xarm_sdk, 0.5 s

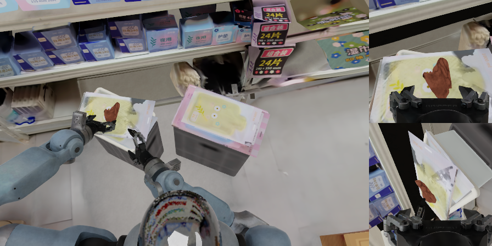R 414 212 614, 69 59 -41, -57 10 -81, 102. L 515 315 600, 64 -16 -75, -26 -97 -1, 88. Camera 26 -8 1676, 40 0 -92, -1 -100 0
right.set_servo_cartesian([414.4, 212.2, 614.5, -116.9, 24.2, -61.3])
right.set_gripper_position(840)
left.set_servo_cartesian([515.1, 315.4, 600.3, -179.1, -41.6, -15.5])
left.set_gripper_position(719)

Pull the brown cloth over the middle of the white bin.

right.set_servo_cartesian([414.4, 212.2, 614.6, -116.9, 24.1, -61.3])
right.set_gripper_position(849)
left.set_servo_cartesian([494.9, 317.7, 626.9, -179.7, -42.2, -15.1])
